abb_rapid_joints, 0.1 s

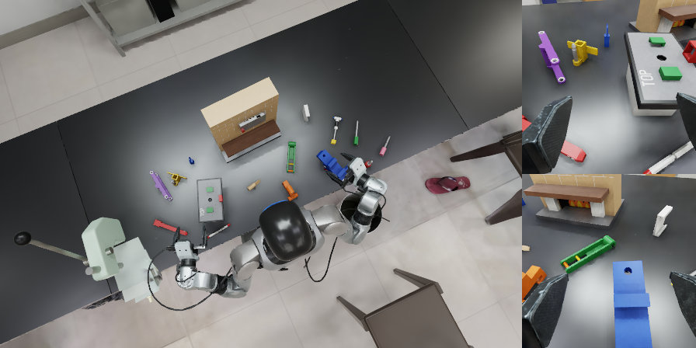R joints 20 -20 -71 -41 21 52 83, 160 -282 127, 85 38 -35, 39 -92 -6, 82. L joints 18 19 74 -40 -19 48 -84, 161 282 111, 89 -36 -29, -36 -93 5, 82. Camera 17 69 1189, 20 -8 -98, -41 -91 -1
T_ROB_R: MoveAbsJ [19.7,-20.1,-70.7,-40.7,21.1,52.4,82.6], vmax, fine, tool0;
T_ROB_R: g_MoveTo 82.2;
T_ROB_L: MoveAbsJ [18.2,19.3,74.3,-39.6,-19.4,47.6,-83.8], vmax, fine, tool0;
T_ROB_L: g_MoveTo 82.2;

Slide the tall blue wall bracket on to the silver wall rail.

T_ROB_R: MoveAbsJ [28.0,-30.8,-68.3,-42.1,24.1,57.9,76.6], vmax, fine, tool0;
